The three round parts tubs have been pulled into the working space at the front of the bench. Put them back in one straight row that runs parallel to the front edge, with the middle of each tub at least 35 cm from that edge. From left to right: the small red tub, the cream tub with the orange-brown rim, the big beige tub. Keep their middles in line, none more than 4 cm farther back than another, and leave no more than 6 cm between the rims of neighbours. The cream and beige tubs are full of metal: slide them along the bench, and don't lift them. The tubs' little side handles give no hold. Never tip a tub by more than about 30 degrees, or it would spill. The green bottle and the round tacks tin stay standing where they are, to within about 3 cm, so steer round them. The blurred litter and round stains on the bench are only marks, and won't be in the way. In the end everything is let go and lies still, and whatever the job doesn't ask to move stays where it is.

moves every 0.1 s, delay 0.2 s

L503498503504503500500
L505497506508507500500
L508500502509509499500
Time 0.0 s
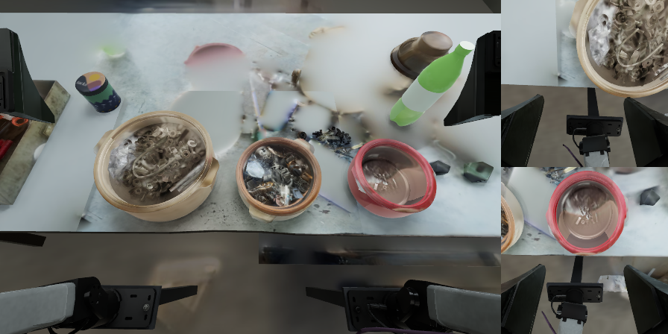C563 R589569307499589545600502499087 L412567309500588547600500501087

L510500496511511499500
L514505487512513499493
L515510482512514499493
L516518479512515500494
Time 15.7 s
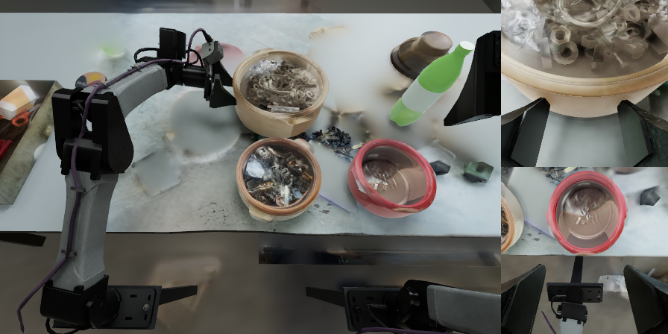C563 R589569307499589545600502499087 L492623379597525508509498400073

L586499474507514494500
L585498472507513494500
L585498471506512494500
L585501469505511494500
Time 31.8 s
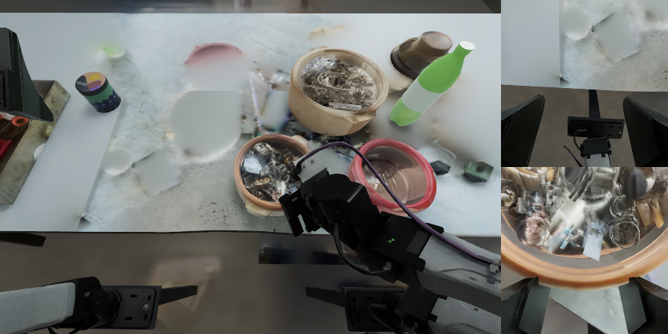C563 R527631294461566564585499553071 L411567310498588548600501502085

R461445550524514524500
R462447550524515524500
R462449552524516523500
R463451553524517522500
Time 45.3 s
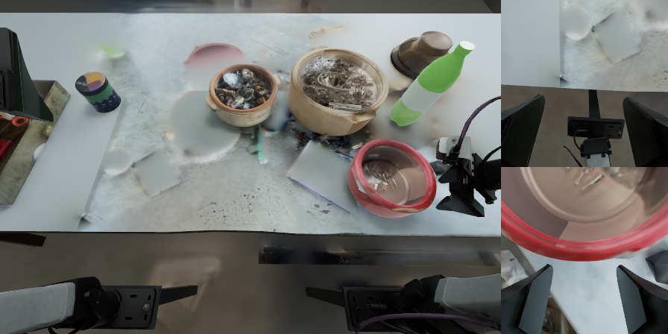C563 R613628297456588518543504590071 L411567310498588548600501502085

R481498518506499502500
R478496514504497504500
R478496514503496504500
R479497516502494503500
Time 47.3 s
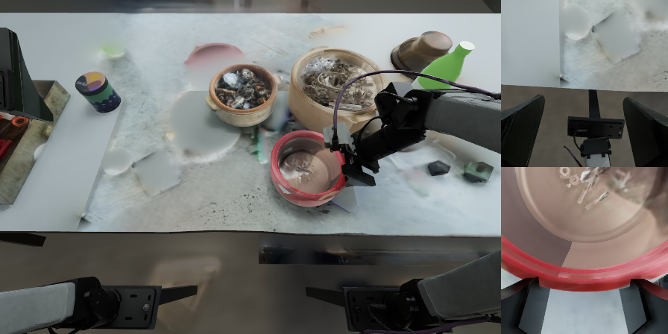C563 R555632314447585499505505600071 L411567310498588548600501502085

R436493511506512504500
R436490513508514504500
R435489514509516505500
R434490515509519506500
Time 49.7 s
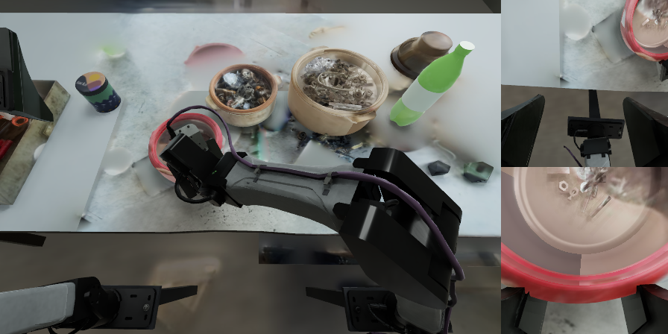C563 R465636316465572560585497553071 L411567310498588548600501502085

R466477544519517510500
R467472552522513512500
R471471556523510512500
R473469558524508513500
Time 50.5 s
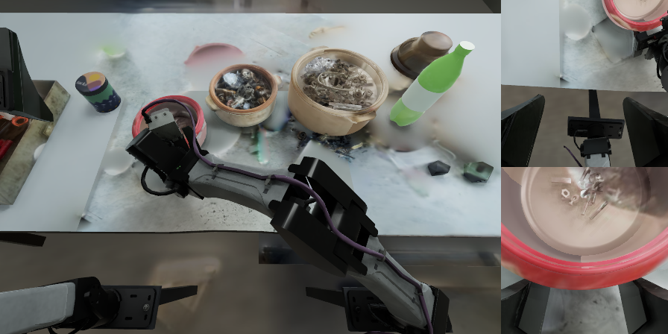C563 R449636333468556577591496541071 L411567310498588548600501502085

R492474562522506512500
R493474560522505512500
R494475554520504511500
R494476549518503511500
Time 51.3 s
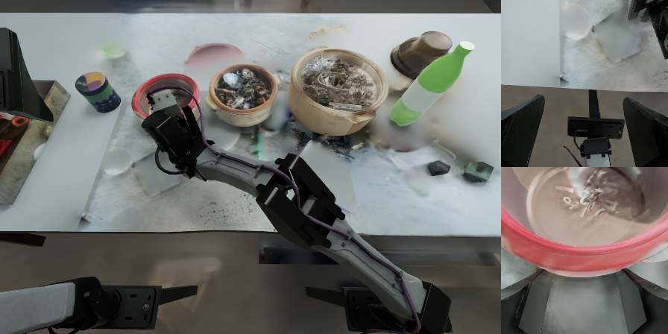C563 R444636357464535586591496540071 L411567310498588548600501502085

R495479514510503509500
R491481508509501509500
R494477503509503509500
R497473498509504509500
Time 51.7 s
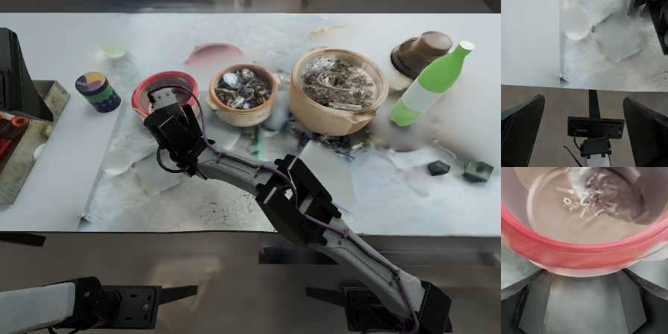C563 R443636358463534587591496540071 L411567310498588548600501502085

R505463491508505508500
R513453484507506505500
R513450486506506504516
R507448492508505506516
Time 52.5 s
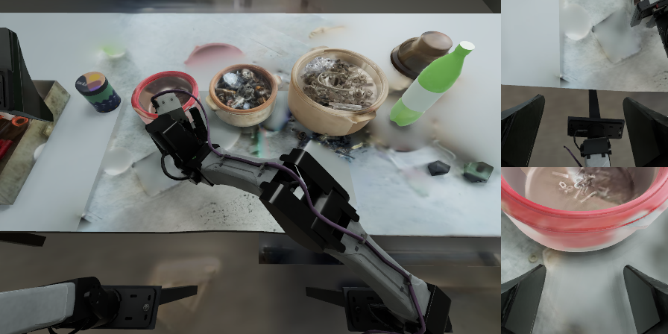C563 R448635352464535586591495540086 L411567310498588548600501502085

R501465506507505506500
R501464506507505506500
R501464506507505506500
R501464506507505506500
R501463506507505506500
R500463507507505506500
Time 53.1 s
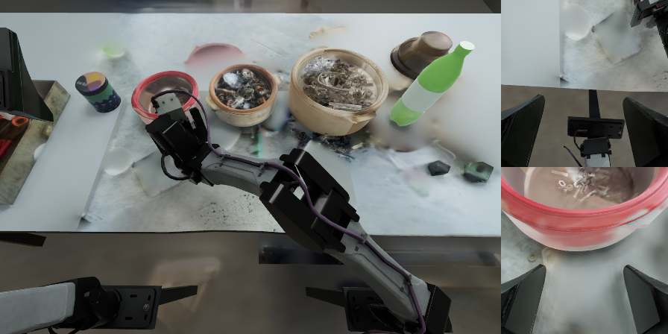C563 R448635352464536586591494540086 L411567310498588548600501502085

R500462507508505507500
R500462507508505507500
R500461507508505507500
R499461507508505507500
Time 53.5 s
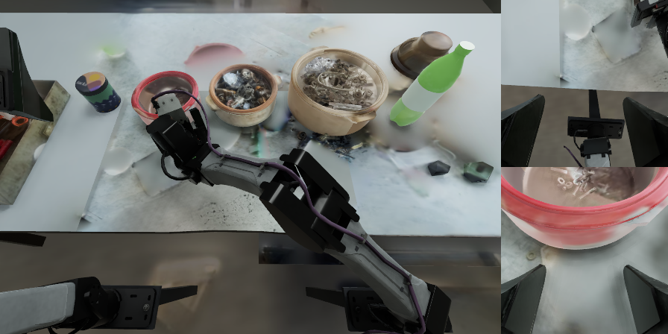C563 R448636352465537586591494540086 L411567310498588548600501502085

R499461507508505507500
R500461507508505507500
R499461507508505507500
R500500500500500500500
hold
R499497501
R499496501
R494490507505500504484
R489482513510500507484
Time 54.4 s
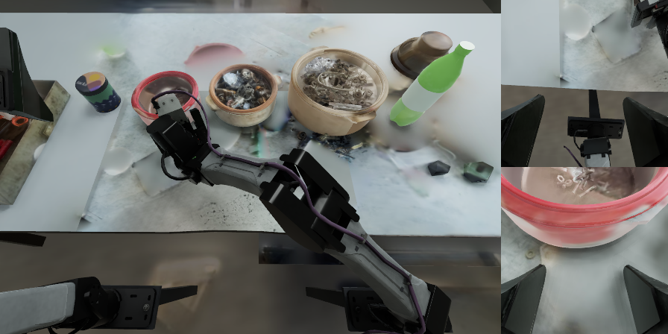C563 R448636352465537586591493540086 L411567310498588548600501502085

R488482515511500508489
R486480517512500509500
R485480519512500510500
R485479521511500510500
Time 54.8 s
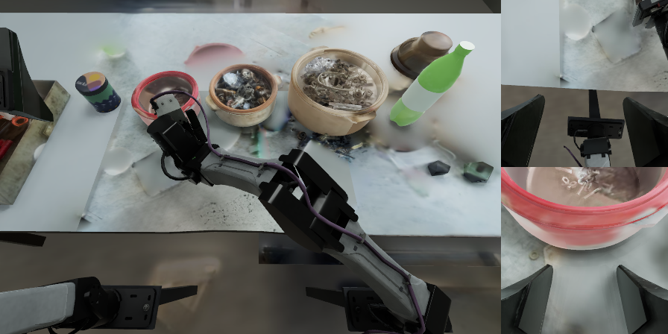C563 R447636352463536585590494542071 L411567310498588548600501502085

R492482525509501508500
R500484528507502505500
R504488529505502503500
R505492528504502501500
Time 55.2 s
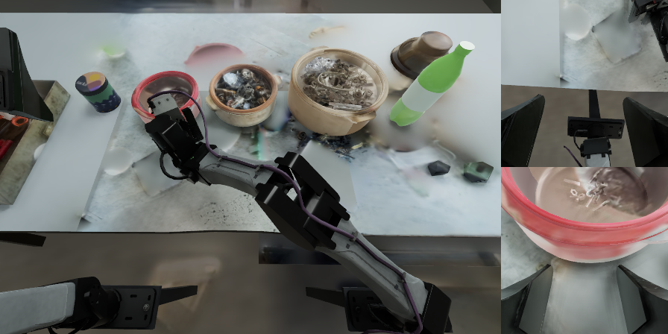C563 R443636355459532586590495544070 L411567310498588548600501502085

R504495525503501501500
R502496523504501501500
R504493524505502503500
R505491526506503504500
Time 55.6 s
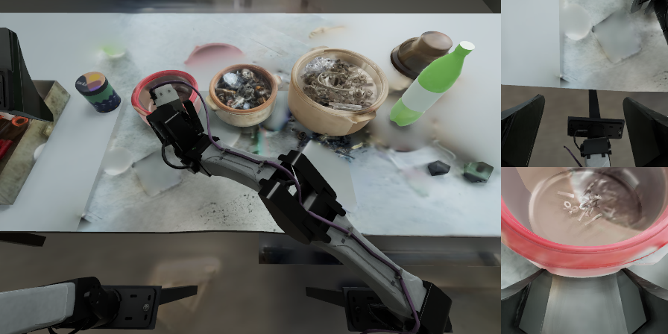C563 R444635360459533585589495545070 L411567310498588548600501502085

R505490522506503504500
R505489519506504503500
R506489516506504503500
R506489516506504503500
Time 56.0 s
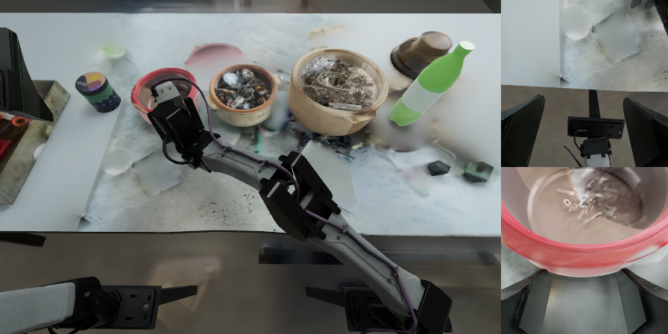C563 R443636363458533584589496546070 L411567310498588548600501502085

R499479505508503507500
R493469493509501511500
R496467493510503511500
R501462495509506511500
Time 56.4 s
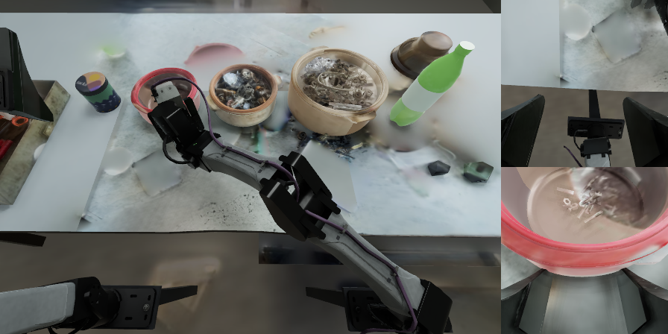C563 R443636362457531585589497546070 L411567310498588548600501502085

R502458488508507510500
R505455480507508509500
R512445468506507506500
R516436461506506505500
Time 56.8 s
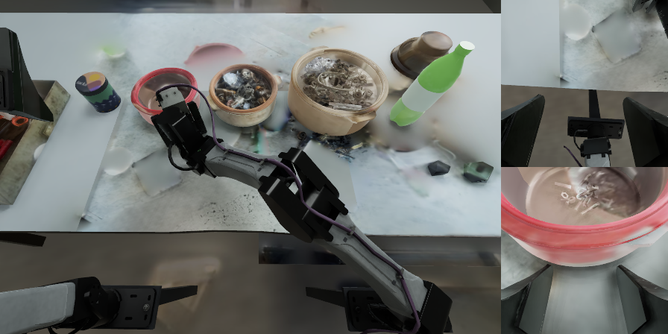C563 R446636359458531585589498545070 L411567310498588548600501502085

R530427460504506502500
R540420465503507500500
R554413478502508500500
R563413488502508499500
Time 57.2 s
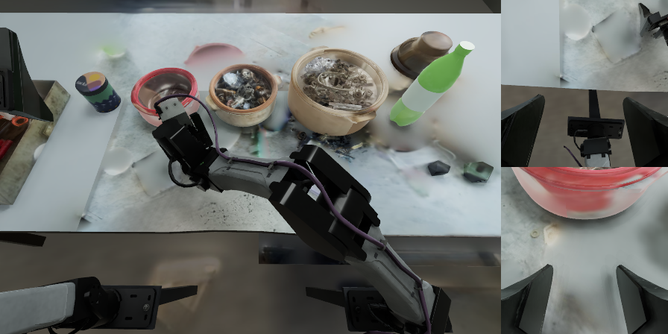C563 R455630342461540583588491546070 L411567310498588548600501502085

R569423493501506497500
R574435498500505495500
R579447501498506493505
R580453501496505492505
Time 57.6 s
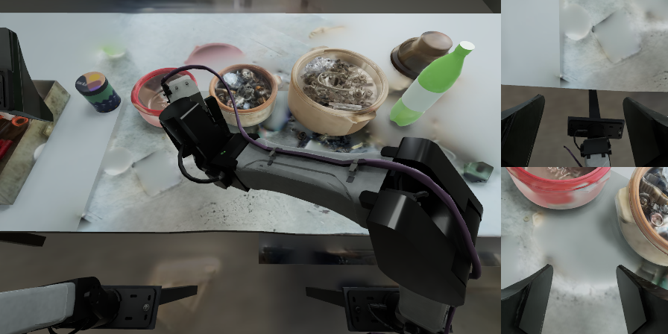C563 R473608337465544583589489543070 L411567310498588548600501502085

R580458499495505492505
R581461497494505492500
R582461496493506493500
R581460494493506494500
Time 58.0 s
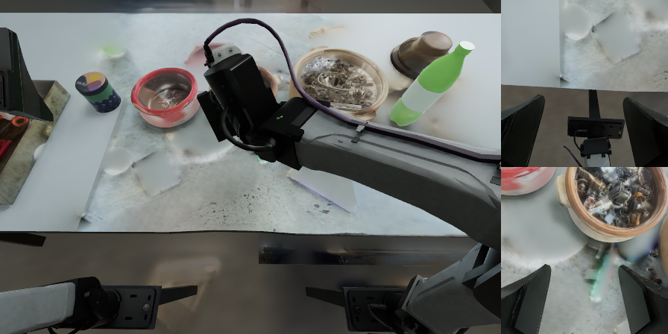C563 R498597338475553581591485539076 L411567310498588548600501502085

R581463490492506494500
R580463487492505495500
R578461482492505497500
R577461479492506498500
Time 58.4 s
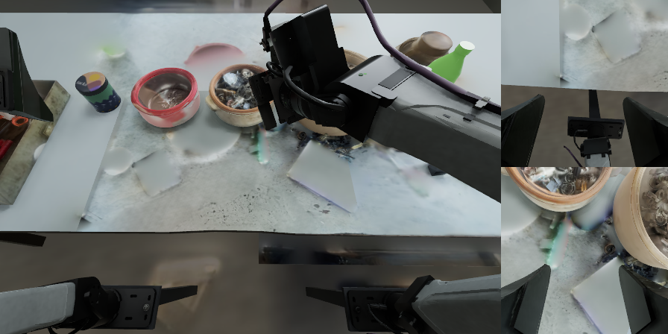C563 R525591336486567573593483533076 L411567310498588548600501502085

R574463472491506499506
R572465468489506500506
R569468460488506502505
R566469456488506504500
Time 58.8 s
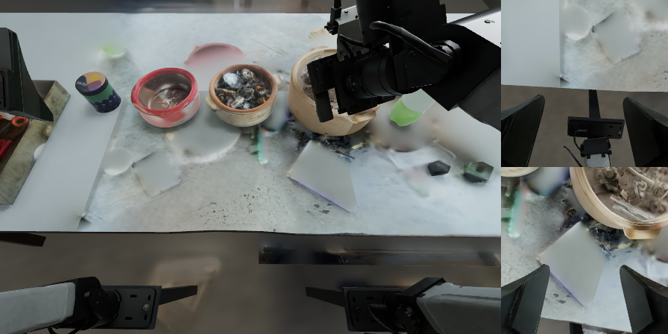C563 R551584329495577563596486525081 L411567310498588548600501502085

R561469451489507505500
R556468450490508507500
R546470454493508507500
R538473458494507507500
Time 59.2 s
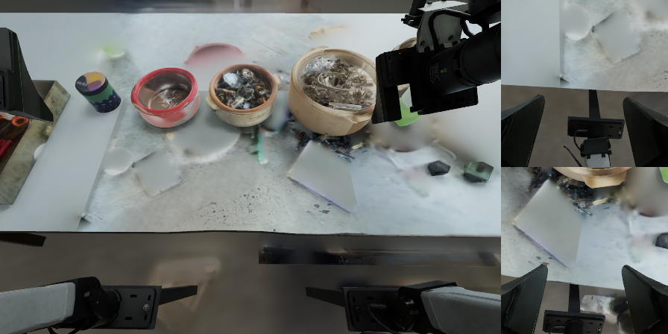C563 R571579319498586551599494515083 L411567310498588548600501502085

R527478467496505506500
R522481476498505505500
R514486486500503503500
R510490493
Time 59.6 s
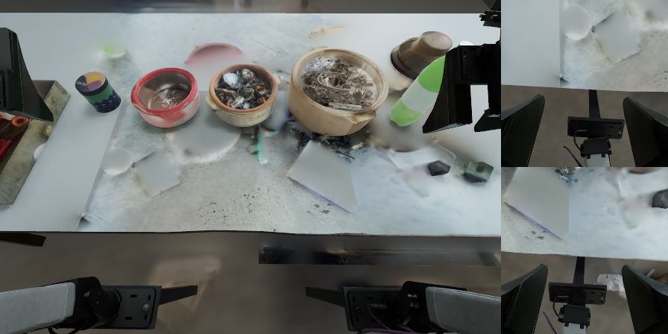C563 R585573306496591542600504502083 L411567310498588548600501502085

R506492499
R505493502504499499500
R506492507506500497500
R508491511508502495500
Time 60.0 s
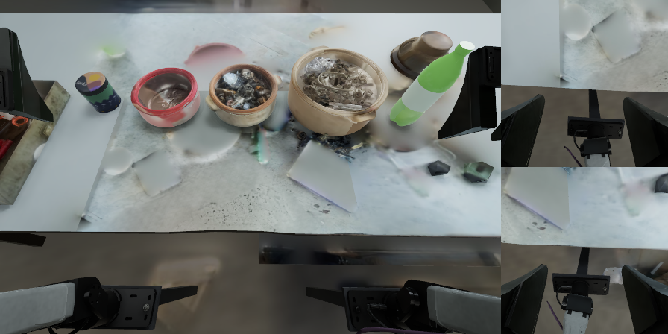C563 R586572303493592539600507500083 L411567310498588548600501502085

R508491511508502495500
R508491511507502495500
R508491511507501495500
R508491511507501495500
R508491511507501495500
R508491511507501495500
R508491511507501495500
R507491510507501495500
R506493509506501496500
R505495506505501497500
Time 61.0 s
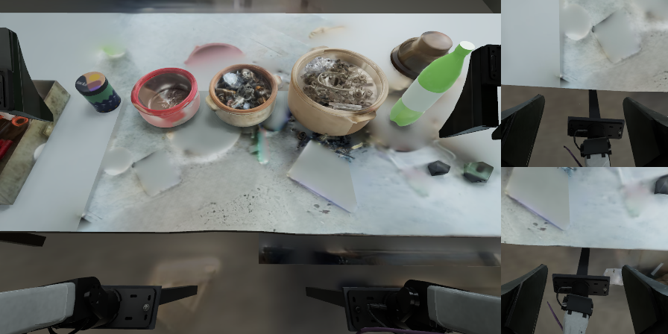C563 R587571304494591542600506500083 L411567310498588548600501502085

R504495504504501498500
R504496503503501498500
R503496502503501498500
R503496502503501498500
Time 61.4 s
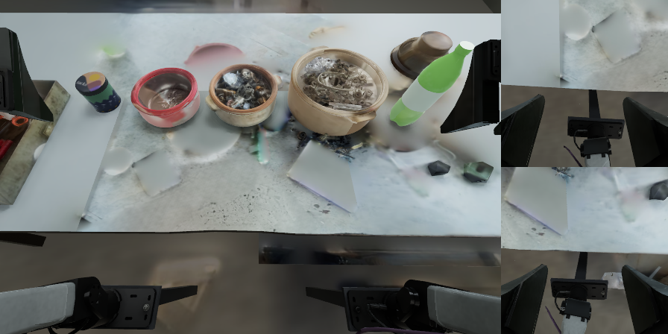C563 R587571305495590543600506500083 L411567310498588548600501502085

R503496502503501498500
R503496502503501498500
R503496502503501498500
R503496501502500498500
R502497500
R501497500
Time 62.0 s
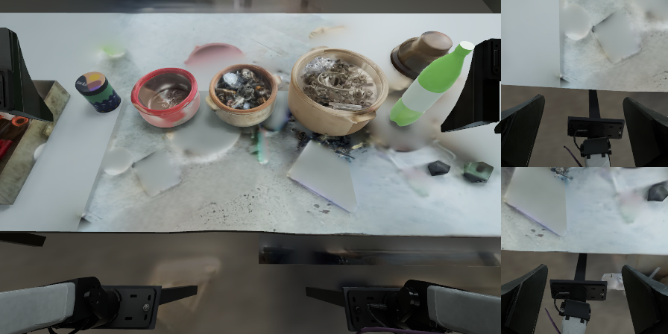C563 R588570306496590544600505499083 L411567310498588548600501502085

R501497500
R501497500
R500497500
R500498500
R500498500
R500498499
R500498499
R500498499
R500498499
R500498499
R500498499
R500498499
R500498499
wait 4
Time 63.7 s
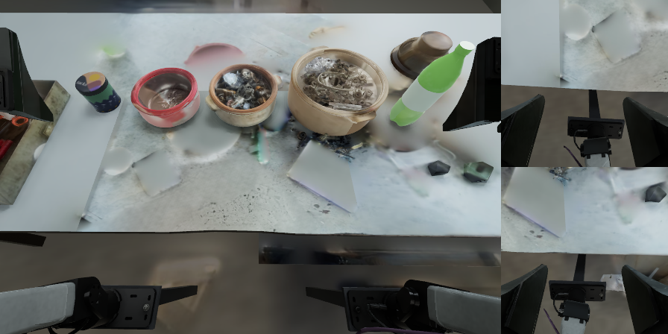C563 R588570306497589545600504499083 L411567310498588548600501502085

hold
hold
hold
hold
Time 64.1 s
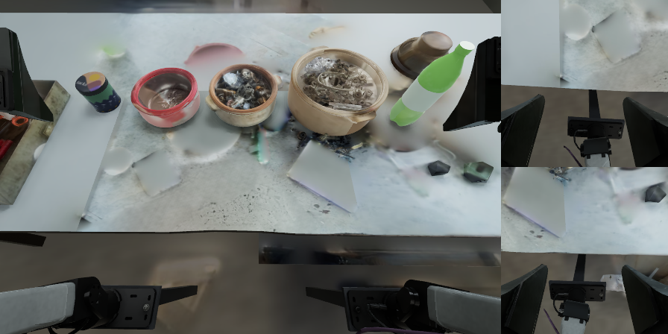C563 R588570306497589545600504499083 L411567310498588548600501502085

done
